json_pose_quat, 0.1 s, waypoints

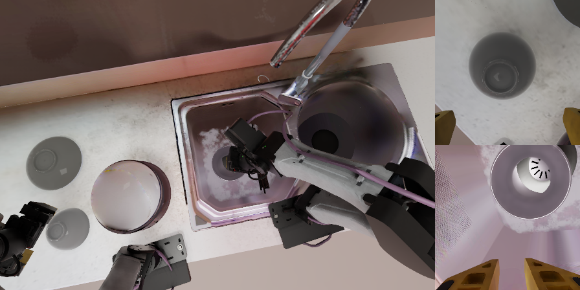R 176 -81 11, 6 28 -96, -35 -89 -28, 20. L 143 433 136, 10 12 -99, 77 -64 0, 86. Camera 98 3 699, 22 -7 -97, -29 -96 0
{"right": {"position": [0.176, -0.081, 0.011], "rotation": [0.144, -0.972, 0.183, -0.006], "gripper": 0.020}, "left": {"position": [0.143, 0.433, 0.136], "rotation": [0.035, -0.903, -0.422, -0.070], "gripper": 0.086}}

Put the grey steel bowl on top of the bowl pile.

{"right": {"position": [0.187, -0.101, -0.018], "rotation": [0.162, -0.973, 0.164, -0.013]}, "left": {"position": [0.144, 0.433, 0.138], "rotation": [0.031, -0.904, -0.420, -0.071], "gripper": 0.085}}
